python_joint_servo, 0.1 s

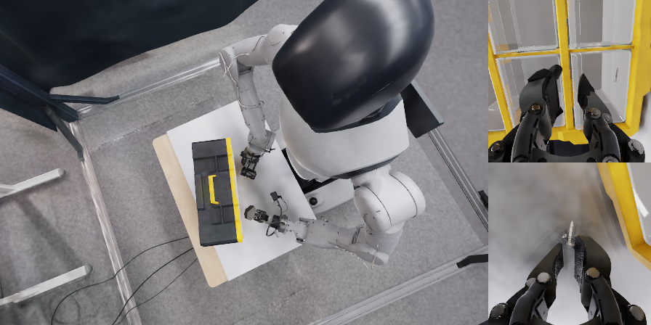R joints -54 -49 -9 -105 -55 41 46, 205 -108 20, 32 11 -94, 70 -70 15, 11. L joints 88 -59 -40 -66 160 49 4, 310 114 109, 72 -69 -5, -1 5 -100, 16. Camera 323 128 1244, -8 -19 -98, -90 43 -1
right.servo_j([-0.936, -0.859, -0.149, -1.824, -0.961, 0.721, 0.809])
right.gripper.move(0.011)
left.servo_j([1.528, -1.037, -0.706, -1.155, 2.798, 0.855, 0.076])
left.gripper.move(0.016)

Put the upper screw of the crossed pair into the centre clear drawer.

right.servo_j([-0.963, -0.861, -0.124, -1.815, -0.976, 0.714, 0.817])
left.servo_j([1.550, -1.021, -0.706, -1.220, 2.839, 0.858, 0.052])
